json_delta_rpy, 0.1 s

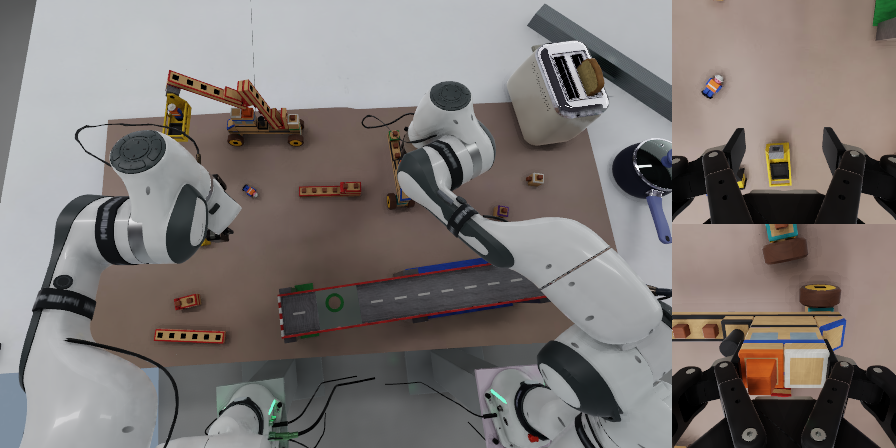R 648 -79 125, 0 0 -100, -100 -6 0, 64. L 517 379 226, 0 0 -100, -100 -7 0, 68. Camera 324 140 934, 23 -2 -97, -5 -100 1

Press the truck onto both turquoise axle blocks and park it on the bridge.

{"right": {"position": {"x": -0.5, "y": -0.4, "z": -2.0}, "grip": 0.27}, "left": {"grip": 0.78}}
